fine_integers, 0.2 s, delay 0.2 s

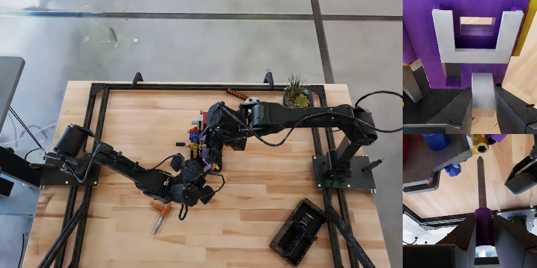R 44 14 233, 16 60 -79, -97 25 -1, 11. L -14 6 82, 57 -65 -50, -74 -67 1, 14. Camera -300 14 1030, 41 1 -91, 1 -100 0
4390,1385,23268,-15676,20212,5303,1139,-1421,572,8155,22057,-9789,12646,1395

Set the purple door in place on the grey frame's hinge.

4399,1384,23258,-15677,20213,5294,0,-576,508,8155,22057,-9809,12624,0
